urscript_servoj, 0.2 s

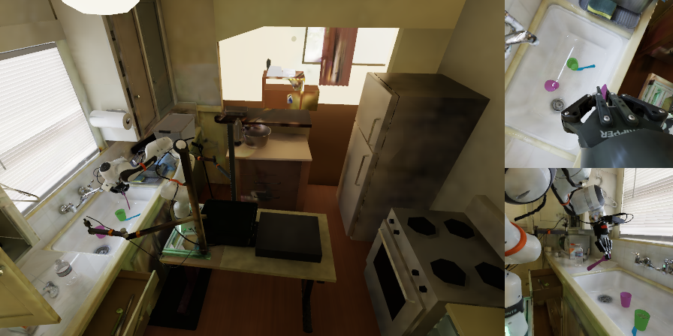R joints -96 56 122 -140 -65 88 -66, 434 -13 215, 13 -34 -93, -89 -45 4, 8. Camera -690 1269 1427, 10 -81 -57, -99 -13 0
servoj([-1.6769, 0.9800, 2.1241, -2.4348, -1.1377, 1.5332, -1.1561])
rq_move(230)

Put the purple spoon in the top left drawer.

servoj([-1.5956, 1.0172, 2.1101, -2.5023, -1.0496, 1.6341, -0.9788])
rq_move(254)
